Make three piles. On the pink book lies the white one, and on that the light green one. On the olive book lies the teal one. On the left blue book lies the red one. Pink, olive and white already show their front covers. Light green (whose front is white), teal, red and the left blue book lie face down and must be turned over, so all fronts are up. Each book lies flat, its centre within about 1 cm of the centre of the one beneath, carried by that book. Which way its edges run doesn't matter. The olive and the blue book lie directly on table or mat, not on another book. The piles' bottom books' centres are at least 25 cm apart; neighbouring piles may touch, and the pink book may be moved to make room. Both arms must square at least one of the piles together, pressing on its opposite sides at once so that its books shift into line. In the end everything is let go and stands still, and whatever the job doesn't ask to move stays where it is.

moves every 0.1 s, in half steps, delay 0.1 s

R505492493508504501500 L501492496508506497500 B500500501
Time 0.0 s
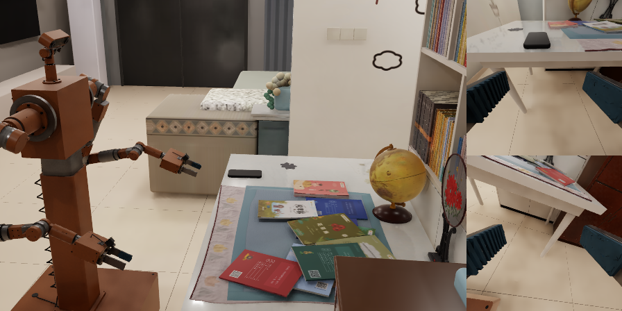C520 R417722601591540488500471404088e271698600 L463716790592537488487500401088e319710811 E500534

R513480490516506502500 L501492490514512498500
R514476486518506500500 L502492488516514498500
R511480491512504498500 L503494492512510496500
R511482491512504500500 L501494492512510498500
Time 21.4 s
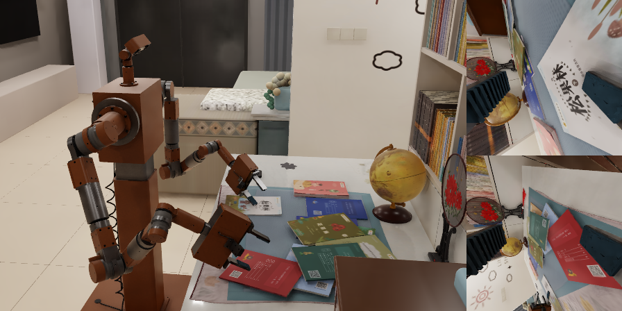C520 R521681549582554519447584488088e420700566 L530707699559552438465586538087e438713788 E500552

L473506509
L473506511
L471506512
L479506507
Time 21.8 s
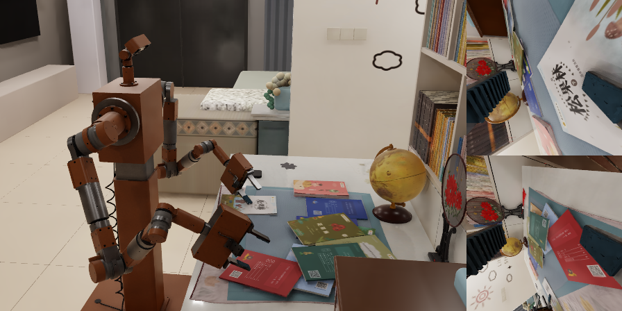C520 R521681549582554519447584488088e420700566 L525707701559552438465586538087e434714790 E500552

L479506507
L475504511
L473504511
L471506510
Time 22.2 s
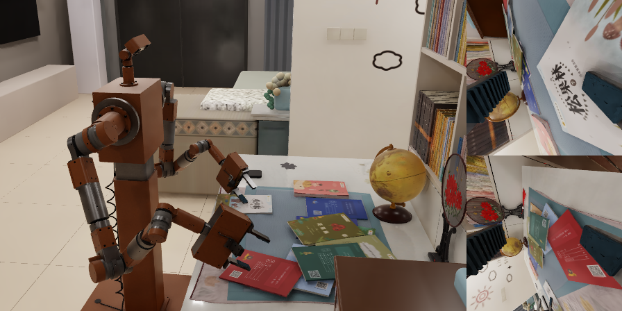C520 R521681549582554519447584488088e420700566 L520707703559552438466586538087e429715792 E500552

L471506510
L479506509
L481506508
L475506509
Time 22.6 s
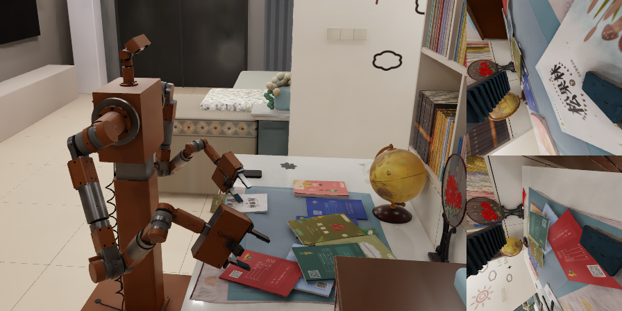C520 R521681549582554519447584488088e420700566 L515707705559552438466586539087e424715793 E500552

L471506510
L471504510
L471504512
L479504509
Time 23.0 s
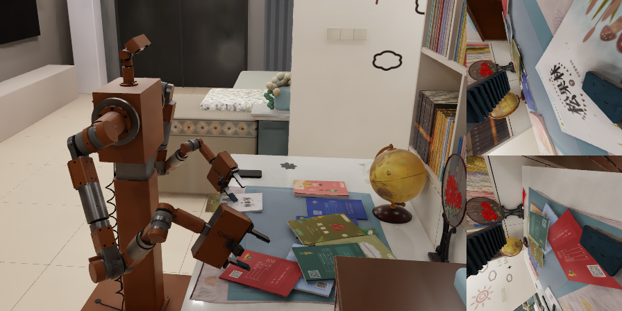C520 R521681549582554519447584488088e420700566 L510707707559552438466585539087e418715795 E500552

L481504506
L475504509
L471506512
L473504509
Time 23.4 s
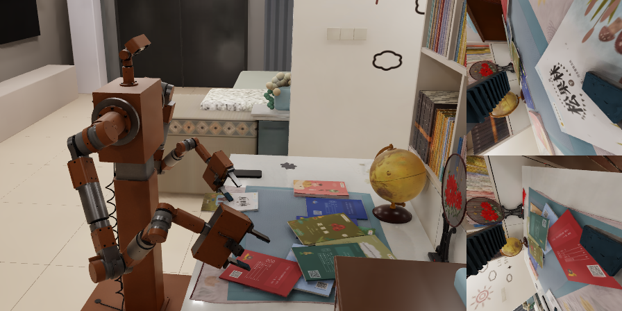C520 R521681549582554519447584488088e420700566 L505708709559552438466585539087e413715796 E500552

L473506509
L479504509
L488492503
L494480501
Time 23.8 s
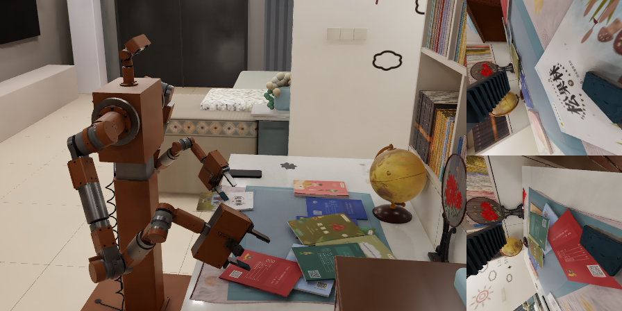C520 R521681549582554519447584488088e420700566 L501708711558553438465585539087e408714798 E500552

L498476500
L491484507498498496500
L481492512495496495500e440492502
L476500515496496497500e428488505
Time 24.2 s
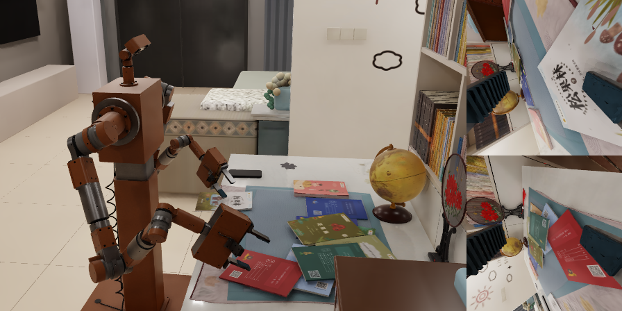C520 R521681549582554519447584488088e420700566 L498705712559552438465585539088e406714797 E500552

L476500515495496495500
L474500515495496495500
L474502515496496497500
L483504508
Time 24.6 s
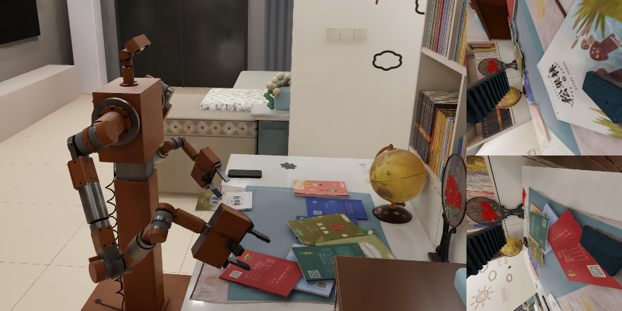C520 R521681549582554519447584488088e420700566 L493705715563547438468588534088e392711799 E500552

L483504508498498498500
L480500515495496495500
L476502517495496495500
L474506515496496497500
